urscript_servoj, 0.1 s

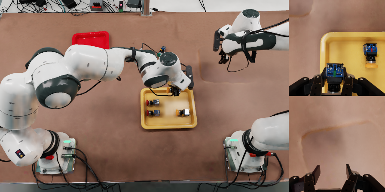R joints -7 9 15 -135 -7 144 -65, 502 -452 107, 0 -2 -100, 98 -20 0, 62. L joints -48 39 -20 -96 13 147 16, 291 -161 103, 0 -27 -96, -100 -1 1, 38. Camera -93 27 1032, 35 0 -94, -1 -100 -1
servoj([-0.1218, 0.1615, 0.2658, -2.3544, -0.1144, 2.5122, -1.1264]) # right
rq_move(76) # right
servoj([-0.8451, 0.6835, -0.3560, -1.6669, 0.2287, 2.5580, 0.2875]) # left
rq_move(145) # left

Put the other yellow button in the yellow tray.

servoj([-0.1316, 0.1363, 0.2756, -2.3743, -0.0658, 2.5107, -1.1747]) # right
servoj([-0.9925, 0.8188, -0.3037, -1.4638, 0.2697, 2.4897, 0.1711]) # left
rq_move(255) # left
